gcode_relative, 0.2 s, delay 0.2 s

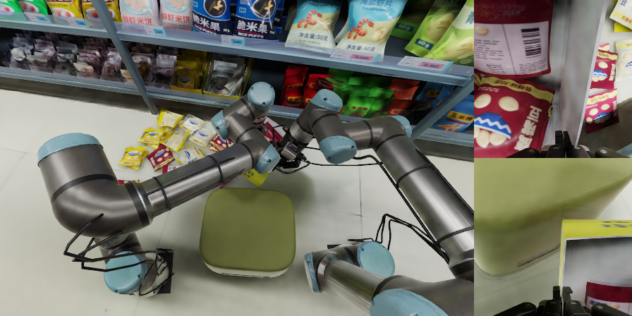R 320 -104 241, -17 39 -91, 57 79 23, 3. L 513 -39 217, 32 4 -95, 57 79 23, 3. Camera -39 23 1003, 46 0 -89, -4 -100 -2

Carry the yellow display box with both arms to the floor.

T1 G91 G1 X-1.7 Y-9.7 Z5.0 A0.0 B0.0 C0.0 S3.1
T2 G91 G1 X-2.1 Y-9.2 Z4.9 A0.0 B0.0 C0.0 S2.0
